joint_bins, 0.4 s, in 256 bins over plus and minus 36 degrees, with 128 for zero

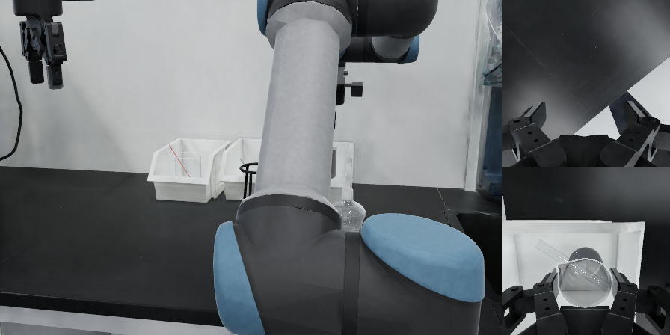R joints -181 -45 57 -102 -90 91, 784 -169 121, -1 0 -100, -100 3 1, 52. L joints -204 -116 111 -86 -90 18, 340 285 316, 2 0 -100, -67 -74 -1, 85. Camera -535 -212 411, 95 16 -25, 17 -99 0

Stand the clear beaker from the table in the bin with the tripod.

127 123 142 119 128 127 37 128 128 128 128 128 128 255
